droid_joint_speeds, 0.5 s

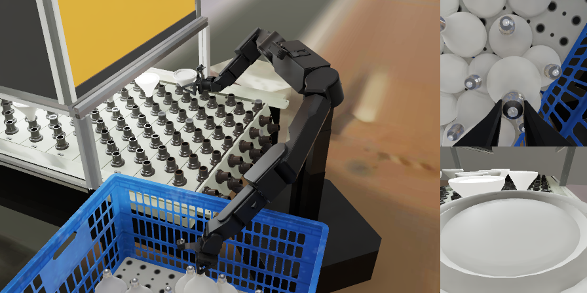R joints 39 68 0 -109 -88 -42 -37, 304 -569 87, 85 -51 -10, -52 -86 0, 73. L joints 68 -39 -111 28 94 -25 -36, 575 465 -62, 31 -4 -95, -28 -96 -5, 24. Camera 880 1477 1156, -29 -77 -56, -94 35 0

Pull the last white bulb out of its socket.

[0.25, 0.07, -0.29, -0.15, -0.07, -0.07, 0.04, 0.32, 0.05, -0.07, 0.00, 0.13, 0.00, 0.08, -0.01, 0.50]
